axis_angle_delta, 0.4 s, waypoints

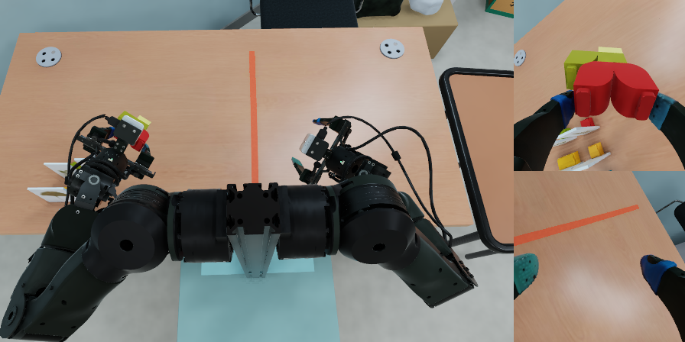R 252 -131 198, 68 53 -50, 73 -50 47, 92. L 250 275 236, 78 -3 -62, -38 -82 -43, 64. Camera -99 -1 912, 37 -1 -93, -3 -100 0

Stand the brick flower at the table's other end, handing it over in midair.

right position: 1.3 3.0 0.5; rotation: -0.60 -0.26 0.76 16.7
left position: 1.9 -9.4 -1.2; rotation: 0.21 -0.15 -0.97 26.5; gripper: 2.3
